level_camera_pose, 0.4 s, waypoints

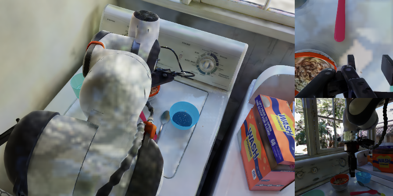R -47 763 597, -12 99 -1, -88 -12 -46, 36. Camera 908, 0 79 61, 100 0 0
R488691399488599499412488454036

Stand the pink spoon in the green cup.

R494705398503600492408500461035
